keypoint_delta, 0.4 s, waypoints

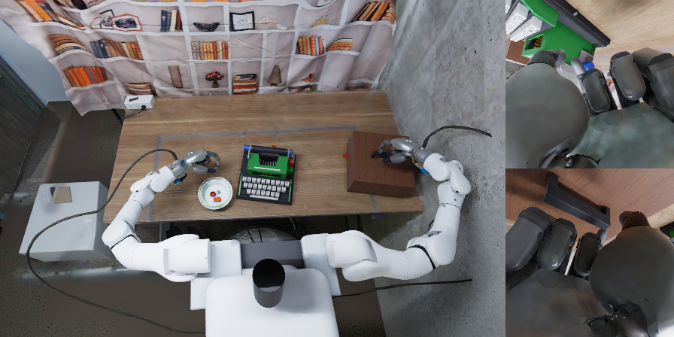R 545 1149 676, -34 94 6, -15 1 -99, 27, tips -47 -146 233, -46 -182 233, -14 -138 140, 5 -143 133, 20 -150 124. L -172 1206 660, 70 71 -10, 14 0 99, 10, tips -61 157 217, -60 174 216, -32 150 130, -9 154 129, 2 168 111. Camera 1332, -1 88 47, 100 1 0

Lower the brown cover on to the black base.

R513497500500501504498501495i500500500 L500500500501500504500500495t500500500i500500500m500500500l500500500
